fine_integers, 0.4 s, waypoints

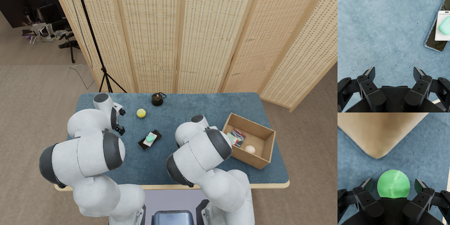R 342 -242 33, -20 -38 -90, -92 -24 30, 85. L 419 352 145, -1 0 -100, -46 -89 0, 78. Camera -136 39 1189, 56 -1 -83, 1 -100 2
34230,-24150,3339,21806,-15989,925,8465,41899,35209,14480,30501,-7469,-107,7758

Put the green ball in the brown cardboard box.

34271,-24125,3349,21813,-15989,930,4463,41903,35208,14489,30499,-7473,-110,7767
